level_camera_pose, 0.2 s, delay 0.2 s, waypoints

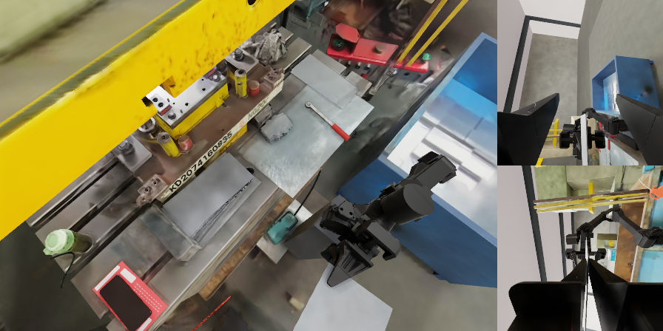R 144 470 -27, -71 -22 -67, -13 97 -18, 1. L 82 430 -299, 97 15 20, -12 99 -12, 70. Camera 821, 0 93 37, 100 0 0
R536618243429478433487597482001 L521608175597515520488599488070

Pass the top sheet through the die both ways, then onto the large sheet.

R545617240441477423489597479000 L521608176597515521487599488070
